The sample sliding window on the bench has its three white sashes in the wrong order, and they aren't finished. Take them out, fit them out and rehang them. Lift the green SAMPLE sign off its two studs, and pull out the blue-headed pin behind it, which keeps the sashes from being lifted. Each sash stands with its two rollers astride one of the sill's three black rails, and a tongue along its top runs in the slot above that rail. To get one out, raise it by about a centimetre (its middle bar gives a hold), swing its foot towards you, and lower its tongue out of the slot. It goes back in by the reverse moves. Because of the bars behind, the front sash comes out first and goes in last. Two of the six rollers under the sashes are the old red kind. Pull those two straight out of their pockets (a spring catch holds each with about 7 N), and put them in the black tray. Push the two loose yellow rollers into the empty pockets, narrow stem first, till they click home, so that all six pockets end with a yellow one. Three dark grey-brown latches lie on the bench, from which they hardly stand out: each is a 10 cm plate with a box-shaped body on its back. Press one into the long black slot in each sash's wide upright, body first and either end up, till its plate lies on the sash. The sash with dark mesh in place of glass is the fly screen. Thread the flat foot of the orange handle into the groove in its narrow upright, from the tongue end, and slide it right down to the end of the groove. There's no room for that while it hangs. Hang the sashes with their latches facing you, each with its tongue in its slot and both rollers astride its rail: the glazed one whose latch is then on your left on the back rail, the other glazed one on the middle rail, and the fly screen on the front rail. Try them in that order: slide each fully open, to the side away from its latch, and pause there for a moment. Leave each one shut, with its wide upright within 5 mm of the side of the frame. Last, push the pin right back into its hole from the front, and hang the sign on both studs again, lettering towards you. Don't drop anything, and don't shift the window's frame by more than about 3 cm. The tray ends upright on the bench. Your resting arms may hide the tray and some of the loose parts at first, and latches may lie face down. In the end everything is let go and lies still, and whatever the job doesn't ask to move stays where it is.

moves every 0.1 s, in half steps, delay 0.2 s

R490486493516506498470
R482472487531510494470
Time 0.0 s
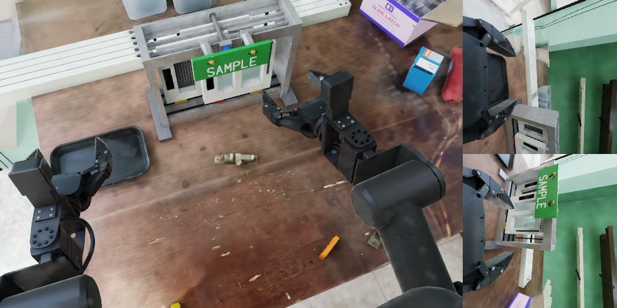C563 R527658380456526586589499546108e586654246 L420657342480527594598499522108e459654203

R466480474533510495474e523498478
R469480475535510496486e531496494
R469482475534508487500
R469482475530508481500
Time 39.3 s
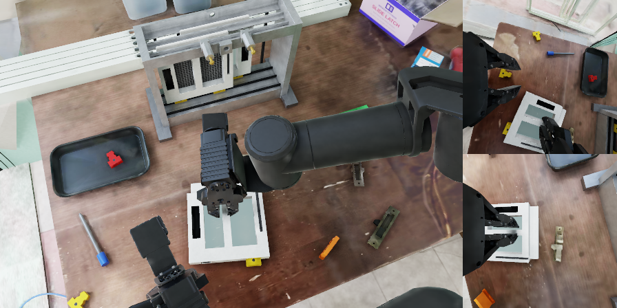C563 R497693315500600499600500508016e577604311 L471682274478594526587507549045e408595240

L506504463501510498500e495490496
L507504466502510496500e495488496
L505502465502512496500
L504502471501508498500
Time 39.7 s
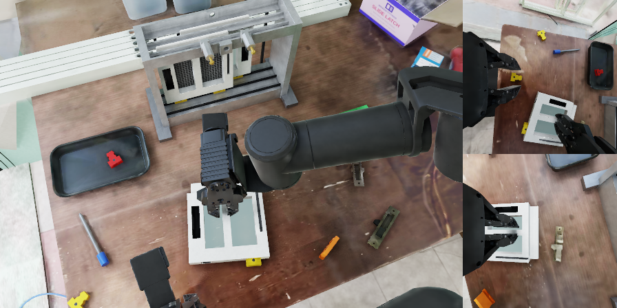C563 R497693315500600499600500508016e577604311 L473683265483594529592504540045e406594236

L502502475501506498500
L503502479
L500502480499504497500e497490501
L502502481499506497500e500488504
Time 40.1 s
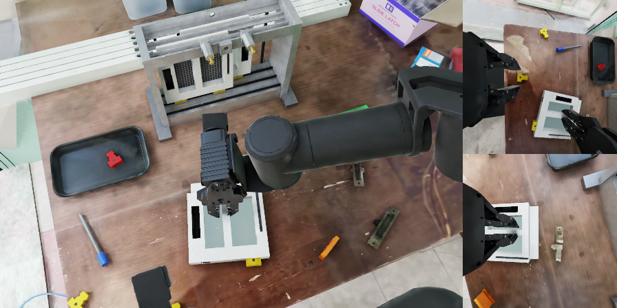C563 R497693315500600499600500508016e577604311 L474683260487594532594501534045e405593234

L501498483500506500500
L502500486
L501500492
L500500496
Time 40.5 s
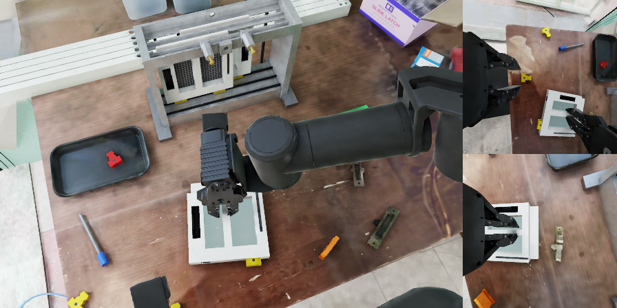C563 R497693315500600499600500508016e577604311 L474683257489594532595500531045e404592234

hold
hold
L498516505500504500500
L497534512
L492544514500504500500
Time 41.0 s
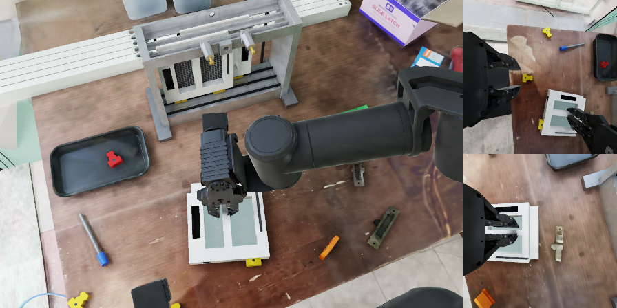C563 R497693315500600499600500508016e577604311 L475684257490594532595500530045e404593234

L494544513500506500500
L493536510
L497528507
L499514502500500500460
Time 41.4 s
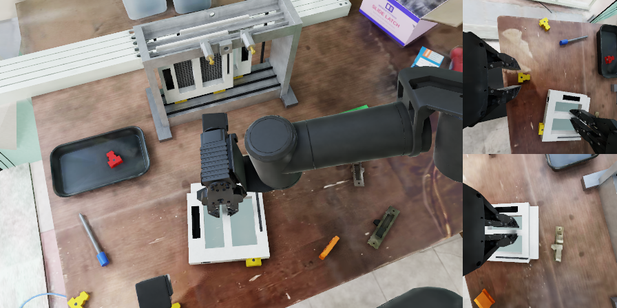C563 R497693315500600499600500508016e577604311 L474692260491594533596499527045e405594235

L499504502500498500460
L499500502500498500463
L500500500500500500472
L500500500500500500472
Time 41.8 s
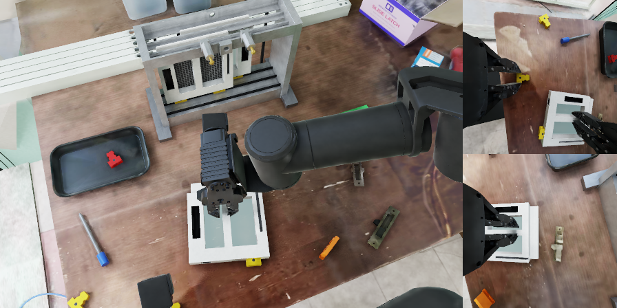C563 R497693315500600499600500508016e577604311 L474694260491594533596500527029e405595235

L500500500500500500472
L501462503
L504422506
L524430535503510499490
L541460556504518500490
L537480554504516500490
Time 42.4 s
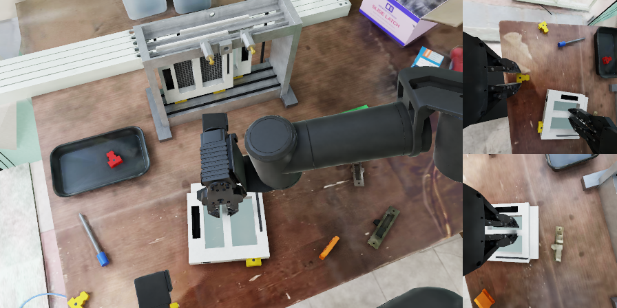C563 R497693315500600499600500508016e577604311 L474686260491594532597500526029e405590236

L535494553504516500490
L534504550502516501490
L533506550502514501490
L523504537503510499490
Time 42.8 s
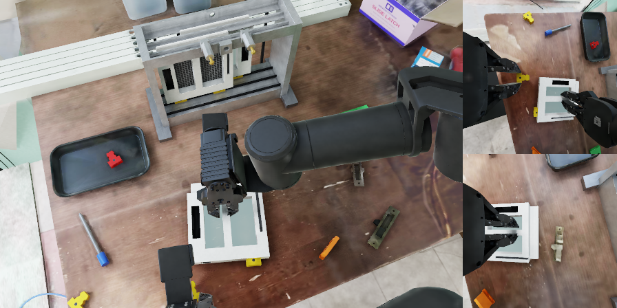C563 R497693315500600499600500508016e577604311 L482683270495594534599500515029e409586244

L513514521
L505522509
L503524503
L502520501
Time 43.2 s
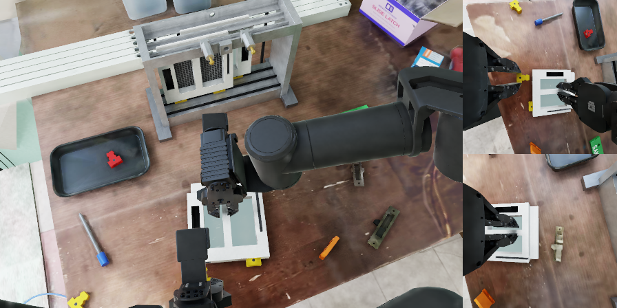C563 R497693315500600499600500508016e577604311 L486685276497594535600500509029e413585249

L501518503
L501516503
L502516501
L502516501500502500490
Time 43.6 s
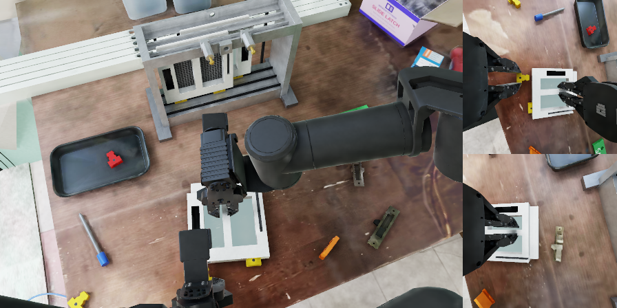C563 R497693315500600499600500508016e577604311 L486689277497594535600500509029e414588250

L502512501
L500506500
hold
hold
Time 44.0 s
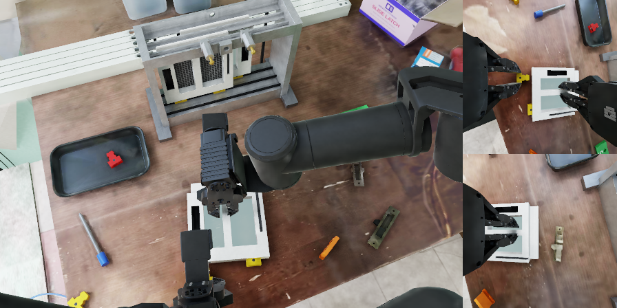C563 R497693315500600499600500508016e577604311 L486692277497594535600500508029e415589251

hold
L501502507
L501502513
L500500515
L499498517
L501500512
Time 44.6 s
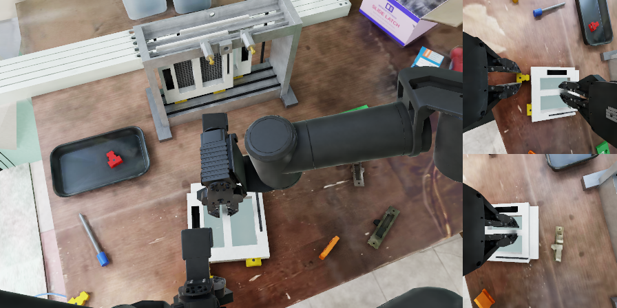C563 R497693315500600499600500508016e577604311 L486692278497594535600500508029e415589251

L500502509
L500504504
L500504504
L500500509
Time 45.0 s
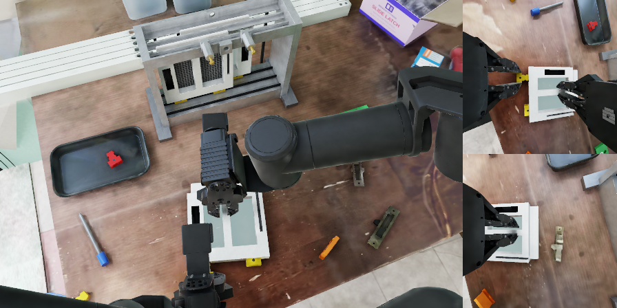C563 R497693315500600499600500508016e577604311 L486693280497594535600500508029e415588252

L500496515
L499496522
L498496525
L497498521
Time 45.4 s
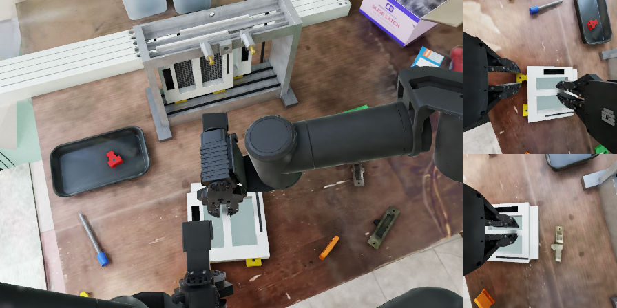C563 R497693315500600499600500508016e577604311 L486693281498594534600500508029e416588252

L497496516
L498496519
L497496523
L498496525
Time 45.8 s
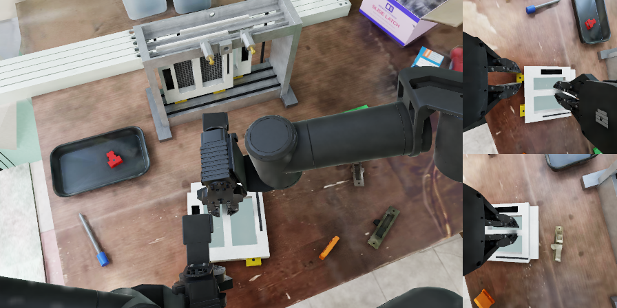C563 R497693315500600499600500507016e577604311 L486693283498594534600500508029e416587253

L497496521
L497496516
L497496516
L498496514
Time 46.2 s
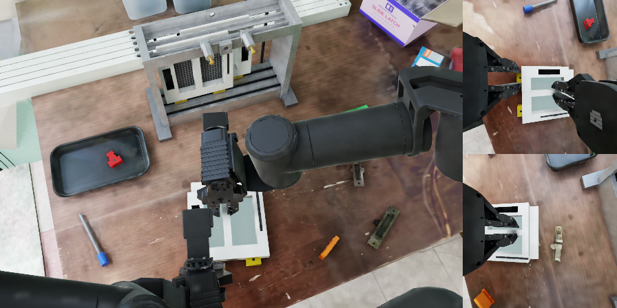C563 R497693315500600499600500507016e577604311 L486693285498594533600500507029e417587253

L498496514
L498496514
L498496514
L498496514
L498496514
L498496514
L498496514
L498496514
L498496514
L498496514
L498498510
L499498506
L500500500
L502500496
L501500498500500500515
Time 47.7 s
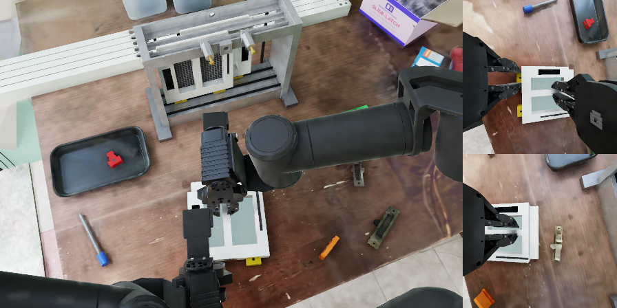C563 R497693316500600499600500507016e577604311 L486693285498594534600500508029e417587253

L500500500500500500515
L499498502500500500514
R501500507 L501498503500500500506
R501500507
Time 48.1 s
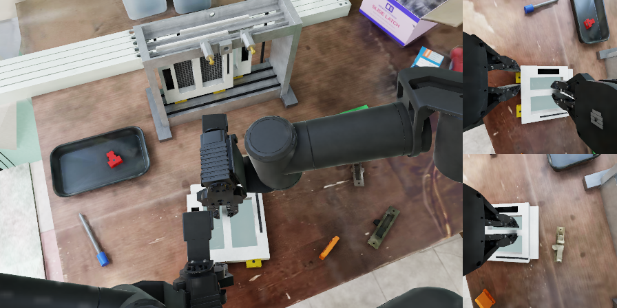C563 R497693314500600498600500508016e577604311 L486693285498594534600500508040e417587253

R501500507
R500500504
hold
hold
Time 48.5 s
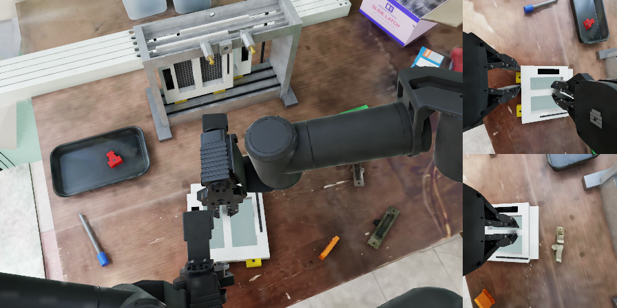C563 R497693315500600499600500508016e577604311 L486693285497594534600500508043e416587253

hold
L500474491
L500448480
L503434477
L503434479
L501460487e484490482
